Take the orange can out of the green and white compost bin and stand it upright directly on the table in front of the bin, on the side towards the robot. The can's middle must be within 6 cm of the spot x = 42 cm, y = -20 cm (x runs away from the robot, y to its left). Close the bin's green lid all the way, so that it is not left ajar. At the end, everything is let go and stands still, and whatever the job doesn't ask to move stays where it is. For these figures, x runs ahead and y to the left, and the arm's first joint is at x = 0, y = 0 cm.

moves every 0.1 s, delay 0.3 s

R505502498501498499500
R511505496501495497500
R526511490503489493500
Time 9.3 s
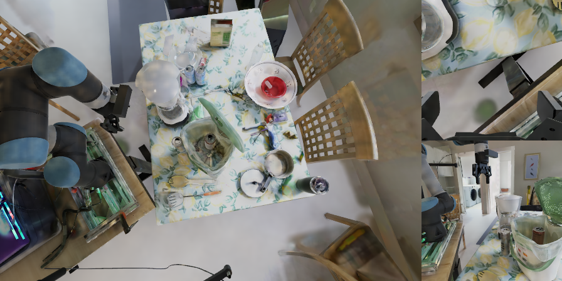C576 R421655311499600500488500401085

R536516485504485490500
R551523479505479486500
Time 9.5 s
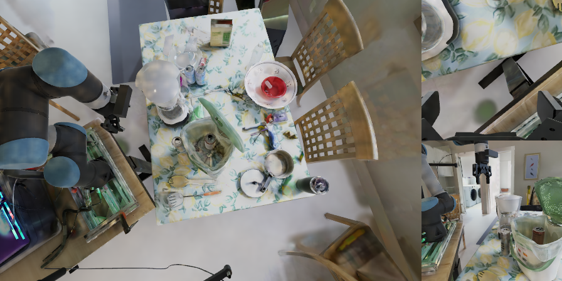C576 R423655310501600501491501400085

R558526477506475484500
R564529475506472483500
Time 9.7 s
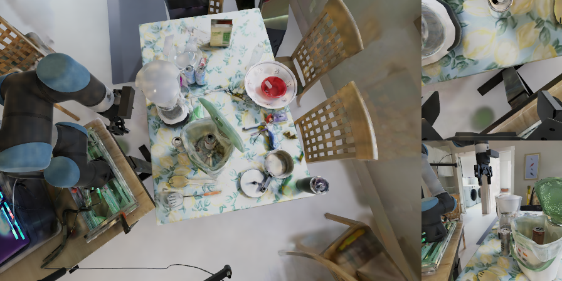C576 R429658308507600504500504400085

R564529475507472483500
R564530475507473483500
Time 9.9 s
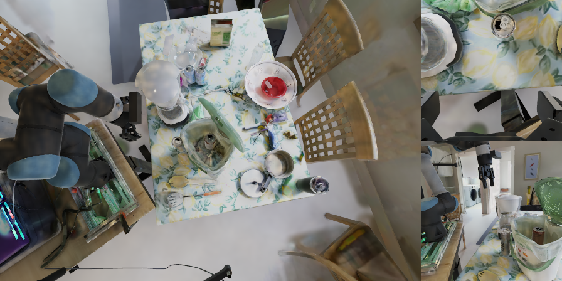C576 R440662304517598509516506401085

R564529475507473483500
R563532477506474484500
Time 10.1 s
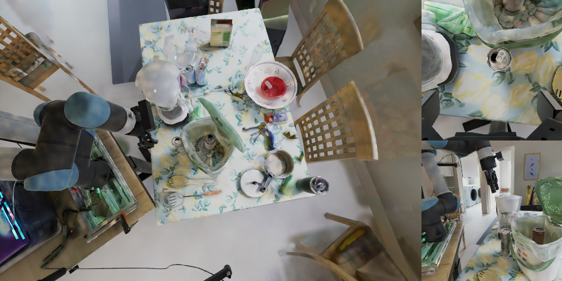C576 R452667299525595516534507406085

R563535480506474484500
R555542491505479488500
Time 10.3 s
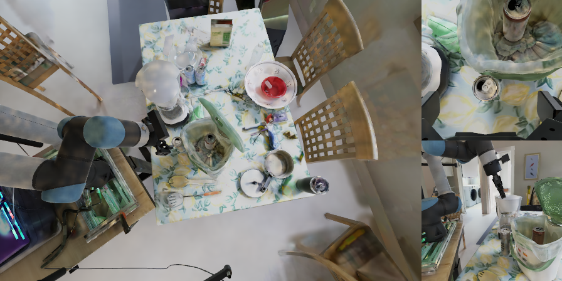C576 R464672295532591526550506414085

R549547501504484491500
R535548513502492496500
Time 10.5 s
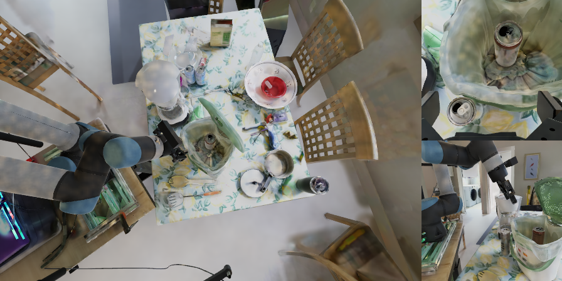C576 R476677291537586534565503424085

R526545518501497498500
R513532517
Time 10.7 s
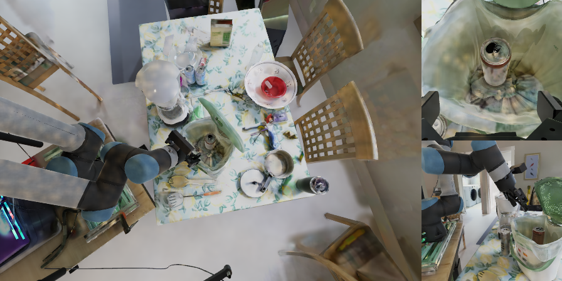C576 R485685290538583541573500431085

R508523512
R502511506
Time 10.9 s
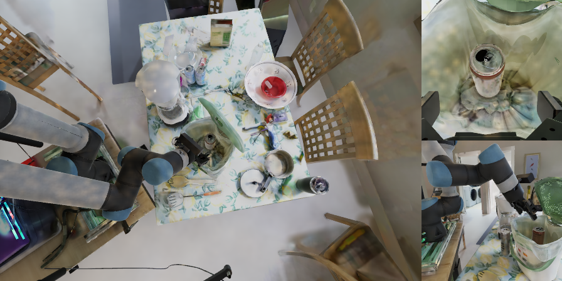C576 R491693293539582542575499434085

R500507503
R498502500
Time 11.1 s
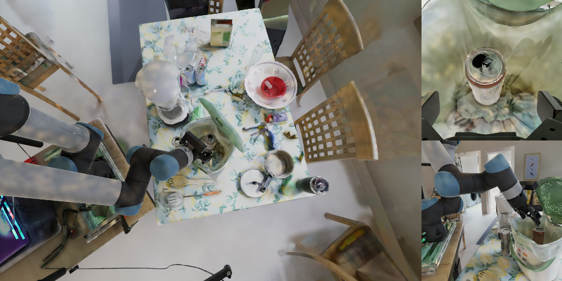C576 R493698295539582542575499433085

R498502500
R499502500
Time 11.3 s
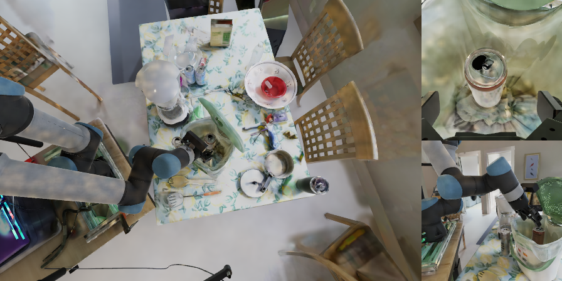C576 R493699296539582542575499433085

hold
hold
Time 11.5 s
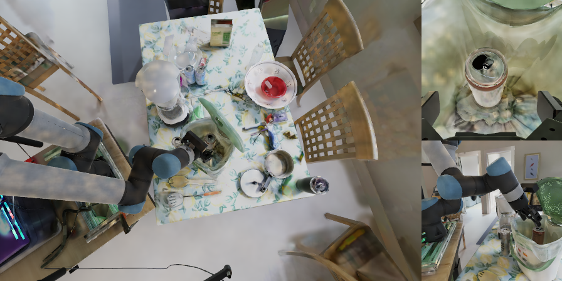C576 R493699296538582542575499433085

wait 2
R501503503
R503507505
R507517511500502500500
R510524515500503500500
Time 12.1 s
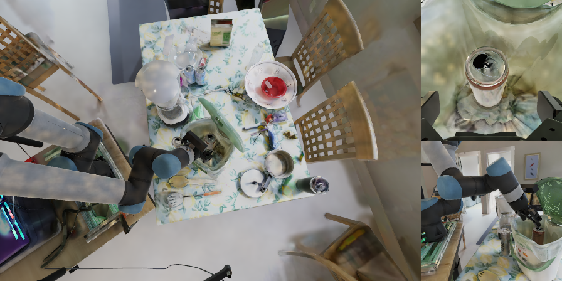C576 R493699296538582542575500433085

R514531518
R515532518
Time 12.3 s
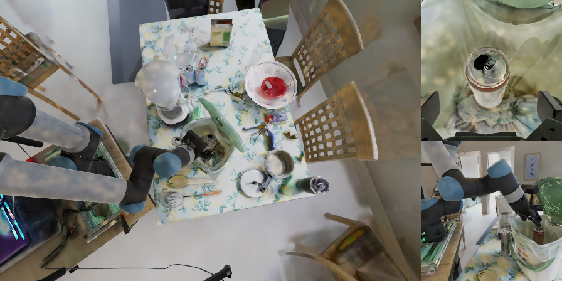C576 R494702297539582542574500433085

R515529515
R512525513
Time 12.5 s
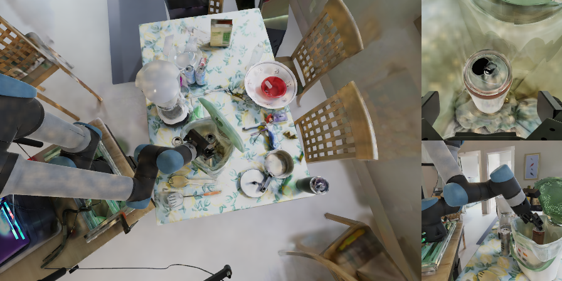C576 R496707301539582541573500431085

R509517509
R507513508
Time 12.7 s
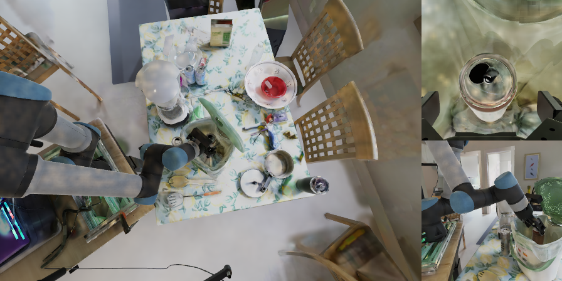C576 R499713304539582541573500431085

R505506504500500500460
R503504502500500500460
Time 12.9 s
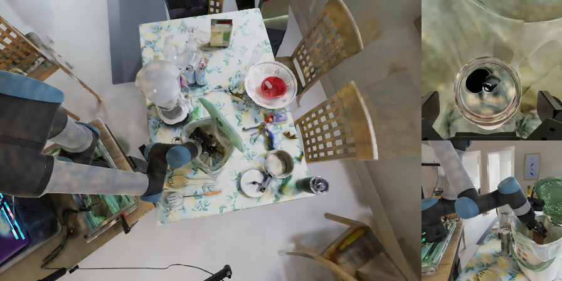C576 R500717306539582541573500431085

R502501501500500500460
R502501501500500500460
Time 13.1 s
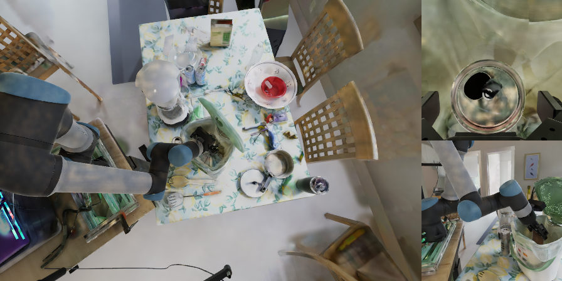C576 R501719306539582541573500431083

R501500501500500500460
R501500500500500500460
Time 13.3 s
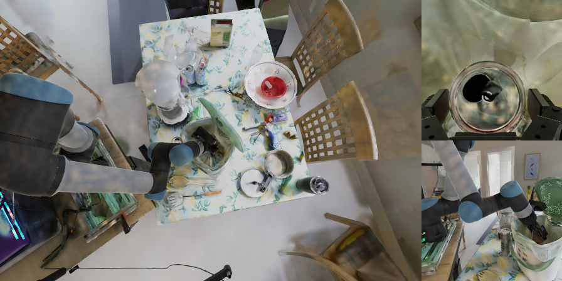C576 R501719306539582541573500431055

R501500500500500500460
R501500500500500500460
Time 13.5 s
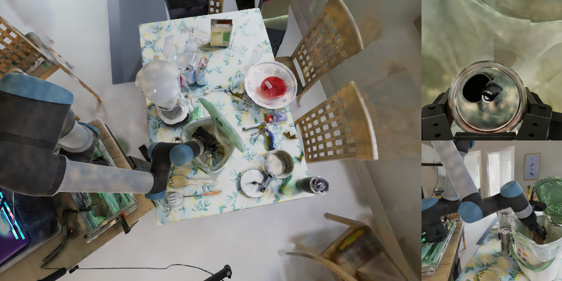C576 R501719307539582541573500431053

hold
hold
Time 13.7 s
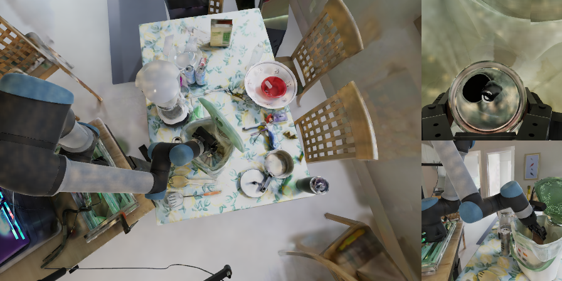C576 R502719307539582541573500431053

R500495500
R500489500
R497475498
R494465495
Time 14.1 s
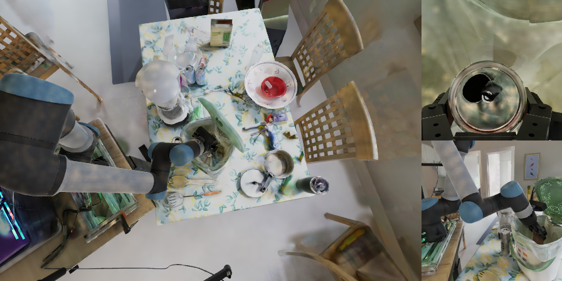C576 R502719307539582541573500431053

R485451488
R479444483
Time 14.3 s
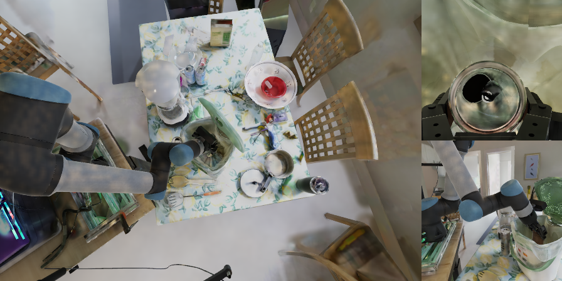C576 R501716307539582542573500431053

R477437482
R480435484
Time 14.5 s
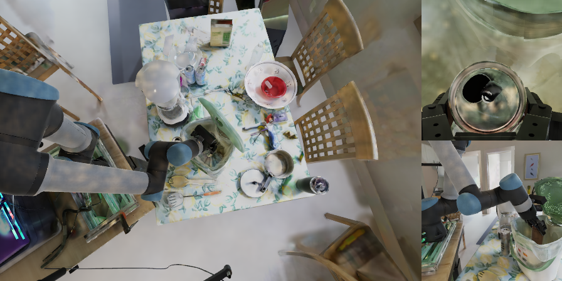C576 R499708305539582541573500431053

R485432489
R490430491
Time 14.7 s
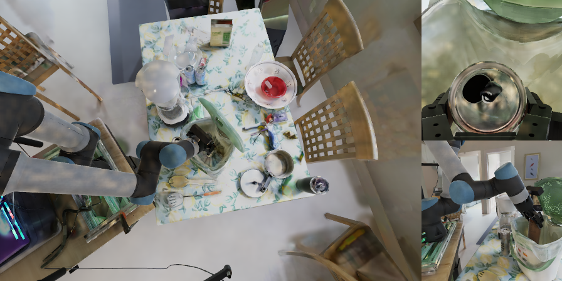C576 R495697302539582541573500431053

R490435492
R487441490
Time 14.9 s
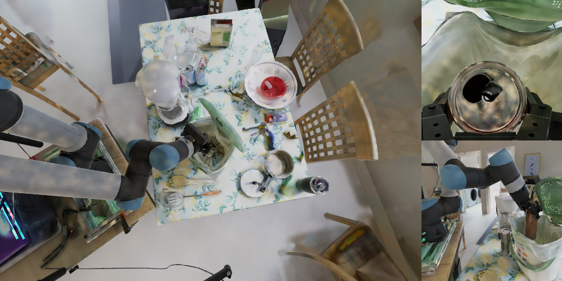C576 R491685299538582541573501431053

R478459483
R471472477
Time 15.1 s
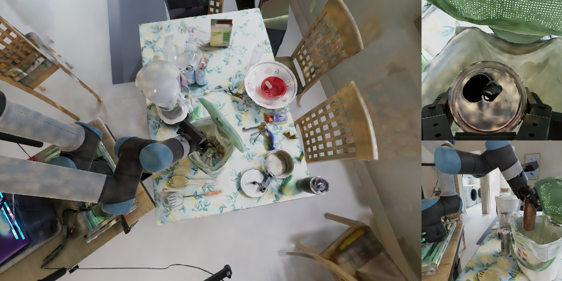C576 R490673298538582541573501431053

R459492468
R453503465
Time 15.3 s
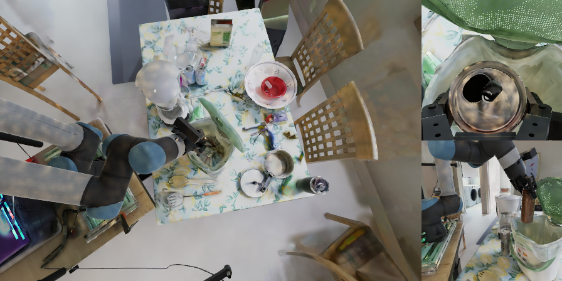C576 R487665296538582542573501431053

R455509467
R462508472
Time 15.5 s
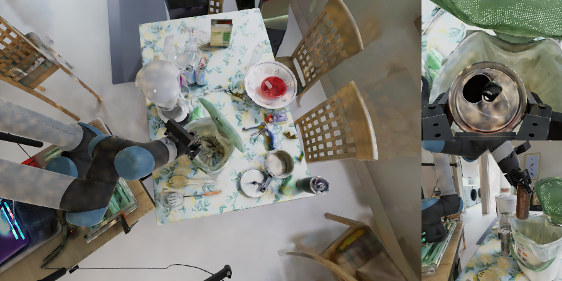C576 R480662291539582542573500431053

R474505481
R482504487
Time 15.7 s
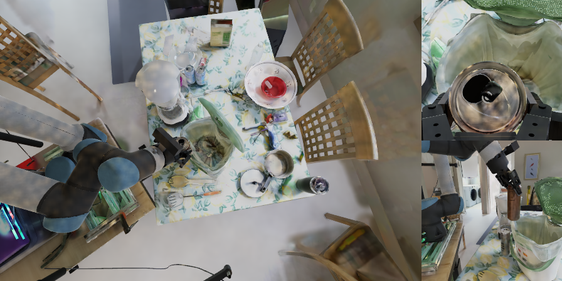C576 R471664284539582542573500431053

R493501495
R497500498
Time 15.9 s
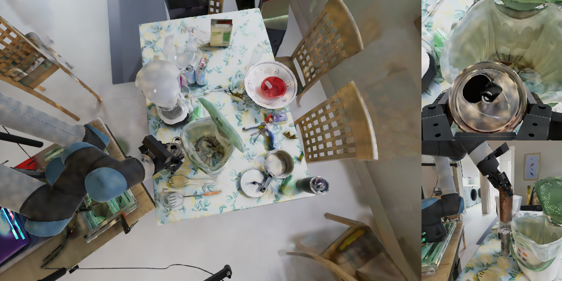C576 R465666280539582541573500431053

hold
hold
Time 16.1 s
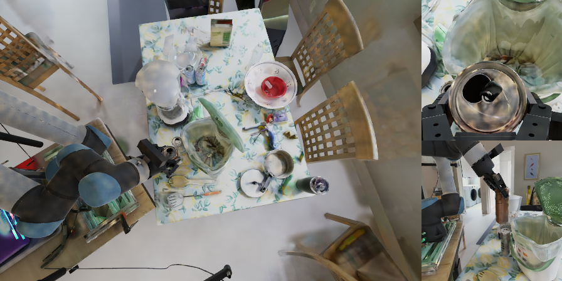C576 R463666279539582541573500431053

R500506500
R500512500
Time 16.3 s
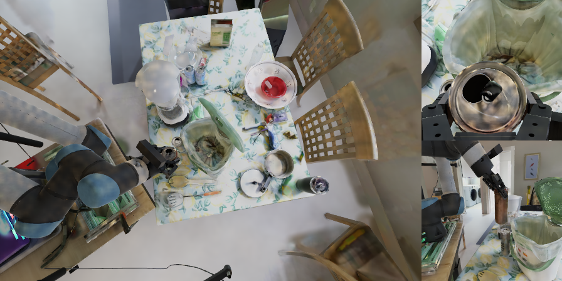C576 R463666279539582541573500431053

R500529500
R500541500
R499559500
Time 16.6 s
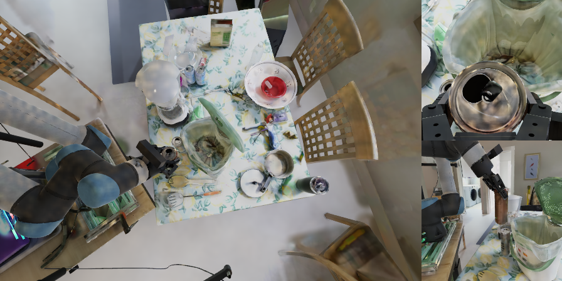C576 R464668279539582541573500431053

R499567500
R499574500
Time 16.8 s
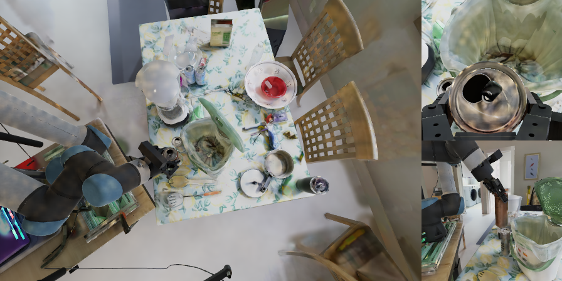C576 R464675279539582541573500431053

R500574500
R500572500
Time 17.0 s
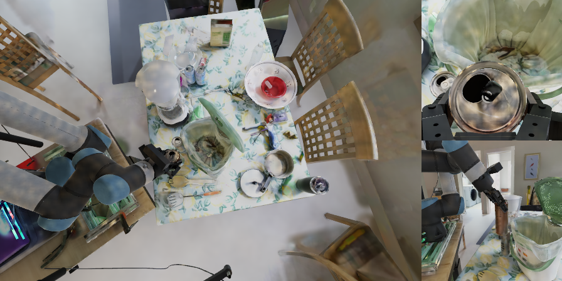C576 R463686279539582541573500431053

R500569500
R499556500
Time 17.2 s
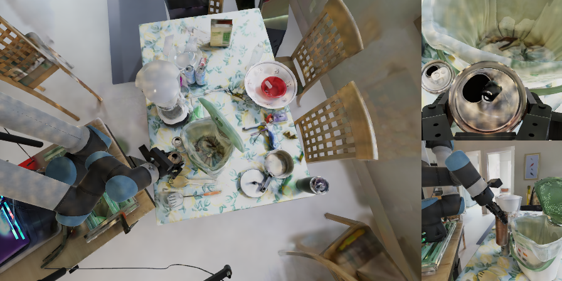C576 R463700279539582541573500431053

R499545500
R499529500
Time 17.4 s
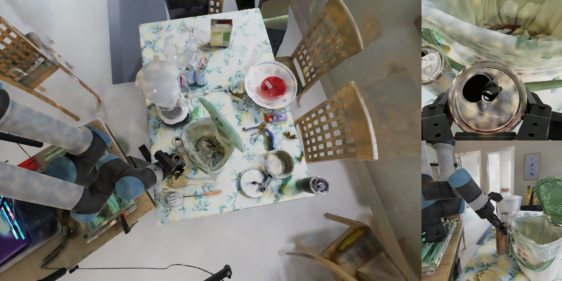C576 R464713279539582541573500431053

R499522501
R499512501
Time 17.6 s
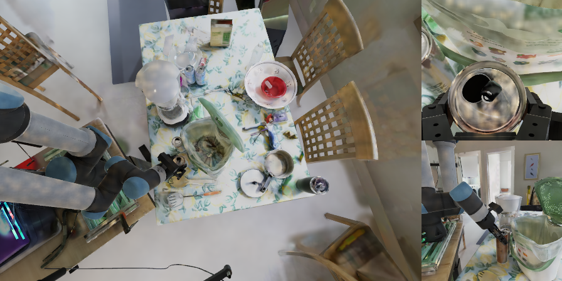C576 R464721278539582541573500431053

R500508501
R500504500
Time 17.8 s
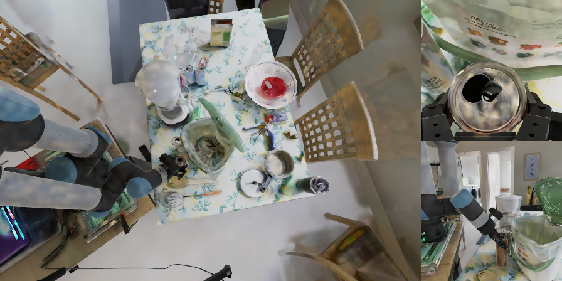C576 R464725278539582541573500431053

R500504500
R499502500
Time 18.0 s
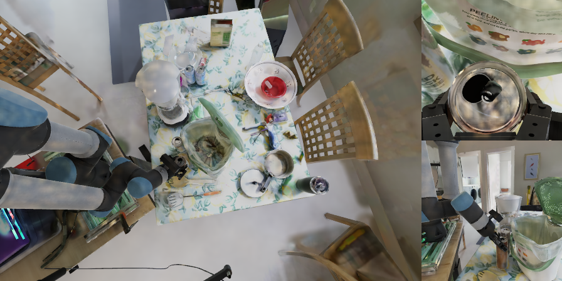C576 R463727279539582541573500431053

hold
hold
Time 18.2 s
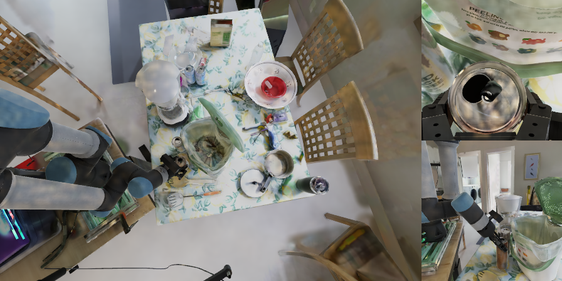C576 R464728279539582541573500431053

hold
hold
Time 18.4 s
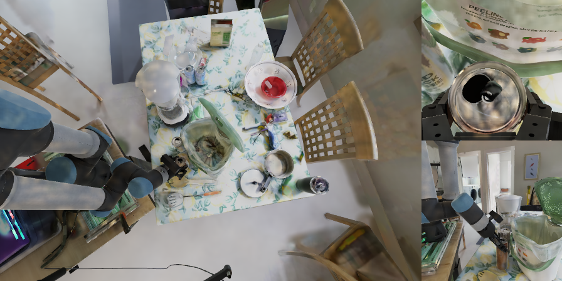C576 R463728279539582541573500431053

R500502500
R500503500
R500500500
R500500500
R500499500
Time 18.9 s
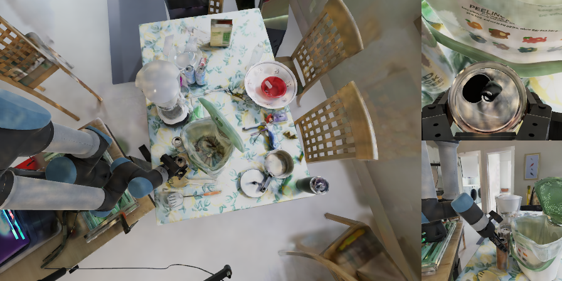C576 R464728279539582542573500431053

hold
hold
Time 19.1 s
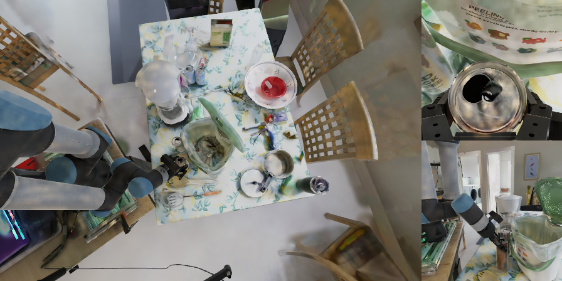C576 R464728279539582542573500431053

hold
hold
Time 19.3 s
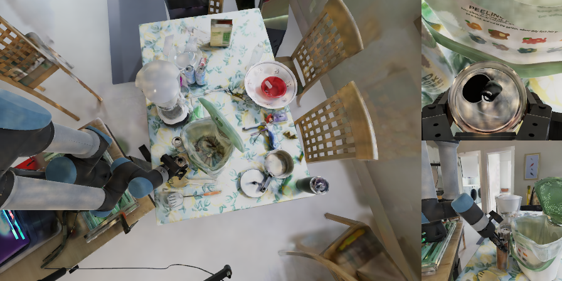C576 R464728279539582542573500431053

R500499500500500499532
R500498500500500499532
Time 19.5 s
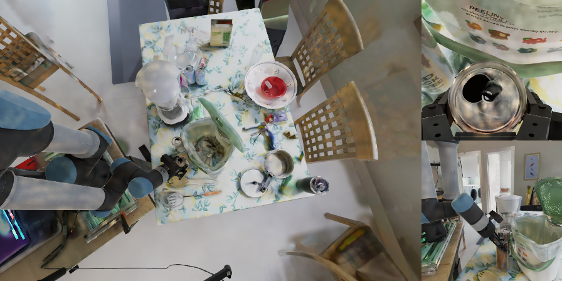C576 R464728279539582542573500431053

R500499500500500500532
R500499500500500500524
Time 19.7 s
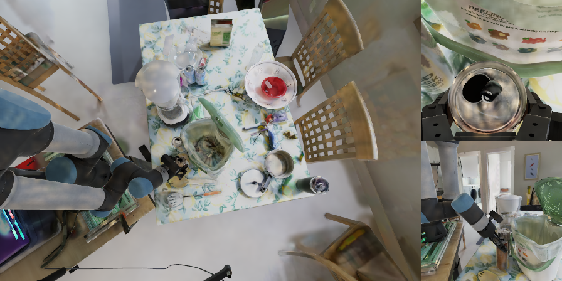C576 R464728279539582542573500431053

R500500500500500500513
hold
